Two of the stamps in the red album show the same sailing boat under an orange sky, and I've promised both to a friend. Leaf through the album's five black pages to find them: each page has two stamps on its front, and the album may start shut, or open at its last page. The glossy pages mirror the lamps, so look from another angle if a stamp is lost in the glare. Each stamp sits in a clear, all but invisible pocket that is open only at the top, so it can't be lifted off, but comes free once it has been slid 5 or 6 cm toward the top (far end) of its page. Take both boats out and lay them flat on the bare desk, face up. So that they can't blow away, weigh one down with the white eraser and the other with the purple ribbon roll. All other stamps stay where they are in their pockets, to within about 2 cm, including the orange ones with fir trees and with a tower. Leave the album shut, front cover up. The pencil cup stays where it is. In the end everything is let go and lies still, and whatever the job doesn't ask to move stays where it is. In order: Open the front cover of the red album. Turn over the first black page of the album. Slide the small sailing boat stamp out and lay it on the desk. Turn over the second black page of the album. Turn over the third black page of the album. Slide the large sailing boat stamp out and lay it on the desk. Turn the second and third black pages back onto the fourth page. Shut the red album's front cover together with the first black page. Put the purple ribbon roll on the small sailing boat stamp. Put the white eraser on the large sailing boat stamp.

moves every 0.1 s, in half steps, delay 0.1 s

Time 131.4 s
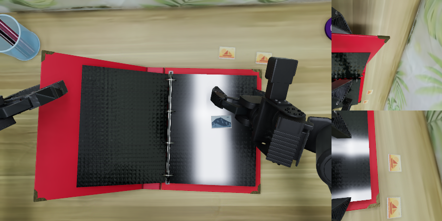C586 R535676278481587544597524496100e588612180 L438636276556568547578438498081e382595173

R514498497 L532456498502500494500
R524498499 L532458498502500494500
R526474500 L536458498504500494500
R520450501 L536460500502500494500
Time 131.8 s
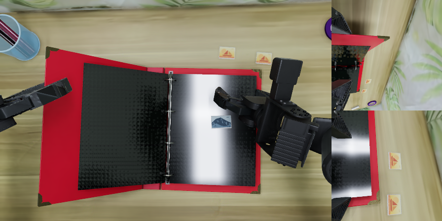C586 R538673277480588544597525496100e591611179 L445627276559565548575434497080e382595174

R504436492503500512500 L538462500502500494500
R491432483504500526500 L538466500502500494500
R497460482501500518500 L526476498
R497462482501500518500e506494474 L526478498502500496500
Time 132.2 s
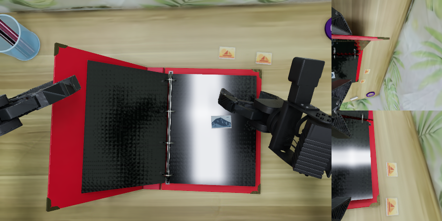C586 R536663274469584545593536497100e593609176 L451622275561563548573432497080e382595174

R484446475500498526500e508492467 L534474500502498494500
R495460482499500518500 L528478500
R497462482501500518505 L530478498502500496500
R486448475502500526505 L536476500502500496500
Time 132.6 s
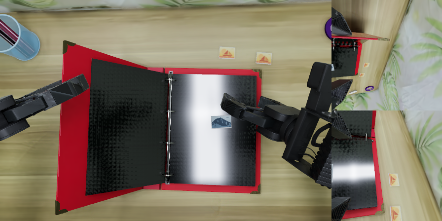C586 R532653270455578544586551498100e595608171 L456618275562561549571430498080e383596175

R495462480501500518500 L530480498
R495462480501500518500 L530482500502500496500
R486446475500498526500 L538478500502498494500
R495462480501500518500 L532482498502500494500
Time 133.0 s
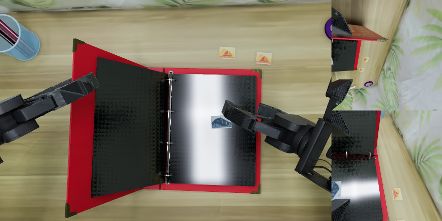C586 R528643265441568543575566499105e596606166 L463614275563559550569427498080e384598176

R493466478501500514500 L532484498502500496500
R478456467499496520500 L536484500502500494500
R482464475501496516500 L534486498
R478474471500496506500 L528490500502500496500
